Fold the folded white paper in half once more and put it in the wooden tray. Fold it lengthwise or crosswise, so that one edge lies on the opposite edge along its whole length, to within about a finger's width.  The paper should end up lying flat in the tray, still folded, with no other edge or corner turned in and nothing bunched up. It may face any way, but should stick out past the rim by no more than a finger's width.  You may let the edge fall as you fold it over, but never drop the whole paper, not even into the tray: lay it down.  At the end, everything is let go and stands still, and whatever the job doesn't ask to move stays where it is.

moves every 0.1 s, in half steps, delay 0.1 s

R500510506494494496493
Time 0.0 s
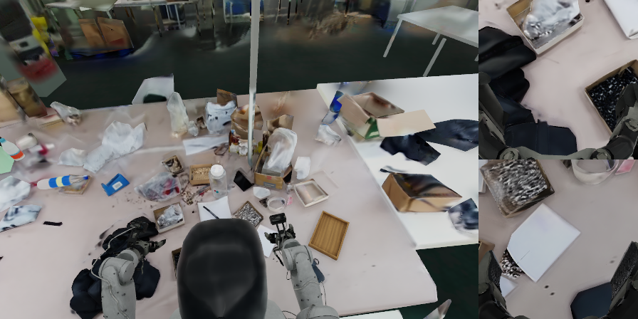C547 R536770380483562576597499523121e563759261 L388763369514560578598501481121e401753249

R499520510489488491493
R501528518483480487486
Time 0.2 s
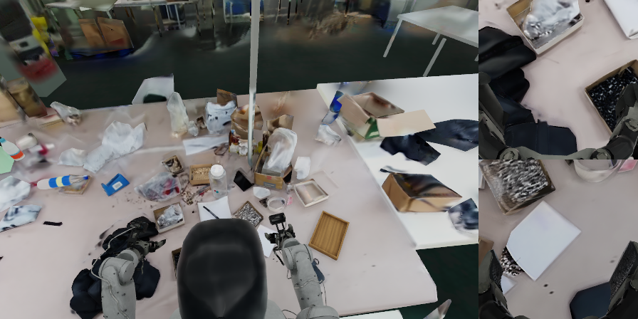C547 R536772381482565574596498526117e564759263 L388763369514560578598501481121e401753249

R500534522479476482489
R502534526479476480483
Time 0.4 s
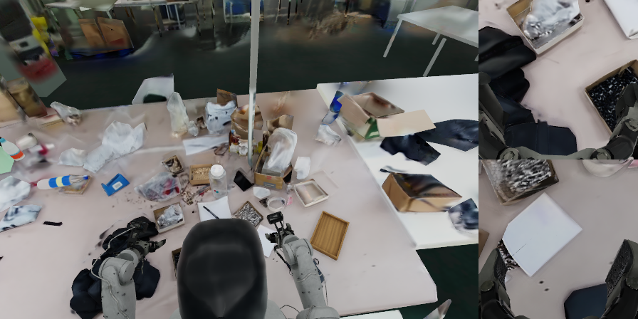C547 R535776382479571567594495534108e566758269 L388763369514560578598501481121e401753249

R500532526477476482488
R500534526477476482483e534472579
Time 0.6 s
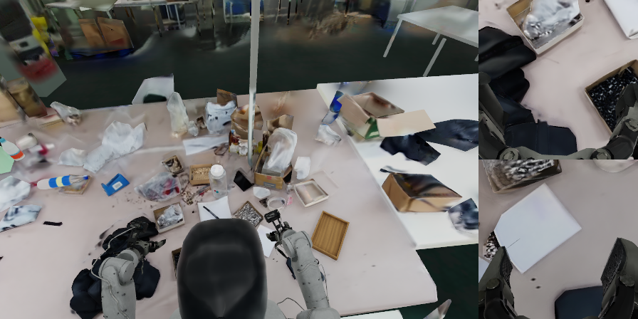C547 R535779383479576561591492541100e568757274 L388763369514560578598501481121e401753249

R502532526479476482489e535466577
R506536525479474480483
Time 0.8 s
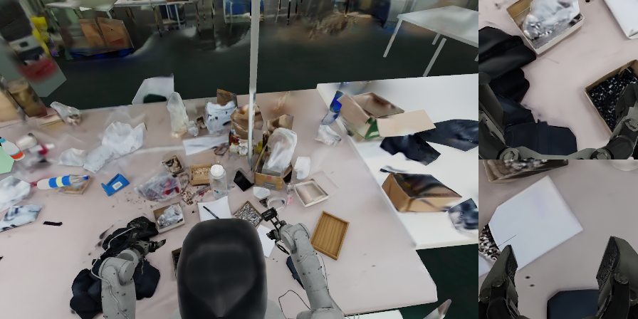C547 R535784386478584550585491552087e571754284 L388763369514560578598501481121e401753249

R502534526477476480489
R500534524477476480483
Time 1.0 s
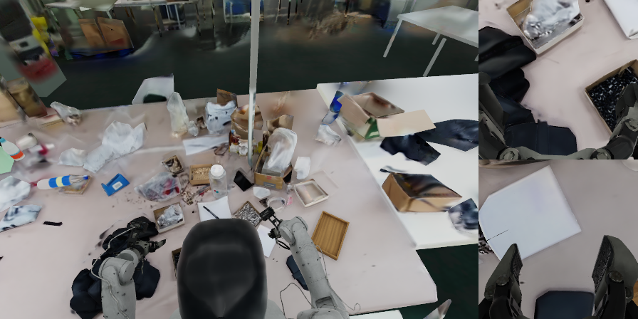C547 R536788388480589541579490561077e572751291 L388763369514560578598501481121e401753249

R496532526479476482488e509454577
R498534524477476482483e506448579
